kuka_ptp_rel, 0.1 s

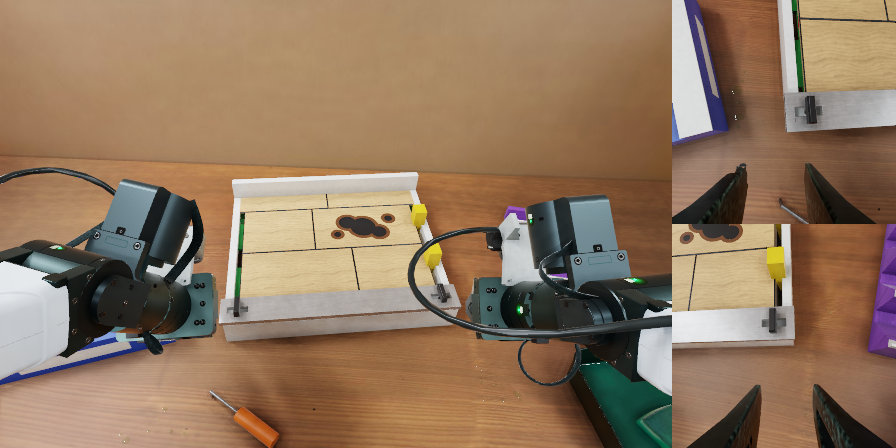R joints 11 73 43 -22 -3 6, 327 -182 127, 59 15 -79, 12 -99 -9, 36. L joints -16 73 44 -29 -5 -19, 304 182 119, 52 -5 -85, 8 -99 11, 36. Camera -19 8 590, 72 0 -69, 3 -100 3

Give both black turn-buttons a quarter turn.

R: PTP_REL {A1 0.26, A2 4.47, A3 4.91, A4 -4.18, A5 0.13, A6 -0.07}
R: GRIP(34.7)
L: PTP_REL {A1 -0.17, A2 4.44, A3 4.46, A4 -3.68, A5 0.47, A6 -0.51}
L: GRIP(35.3)
